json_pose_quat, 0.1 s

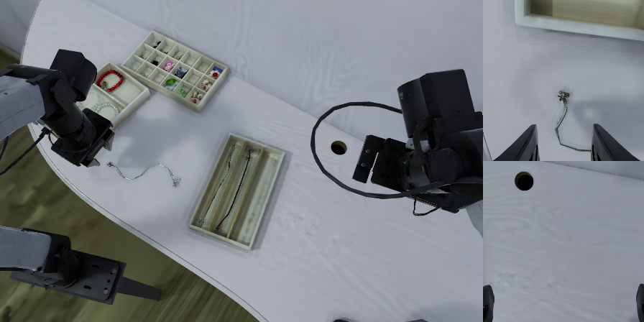R 251 -234 214, 33 -5 -94, -13 -99 1, 98. L 232 317 60, 2 -2 -100, 95 -30 3, 37. Camera -5 -43 736, 39 9 -92, 23 -97 0
{"right": {"position": [0.251, -0.234, 0.214], "rotation": [0.015, 0.983, -0.066, 0.170], "gripper": 0.098}, "left": {"position": [0.232, 0.317, 0.060], "rotation": [0.015, 0.807, 0.590, 0.002], "gripper": 0.037}}

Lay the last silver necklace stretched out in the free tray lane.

{"right": {"position": [0.240, -0.254, 0.216], "rotation": [0.012, 0.984, -0.039, 0.175]}, "left": {"position": [0.229, 0.317, 0.041], "rotation": [-0.001, 0.774, 0.633, -0.001], "gripper": 0.036}}
